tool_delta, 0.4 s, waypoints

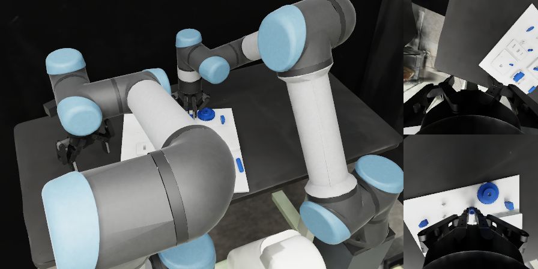R -38 925 1097, 1 100 -1, 99 -1 -13, 14. L -280 766 732, 0 100 0, 72 0 69, 85. Camera 974, 0 68 73, 100 0 0

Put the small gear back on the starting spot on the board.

R498507506500500500486 L500500500500500500501
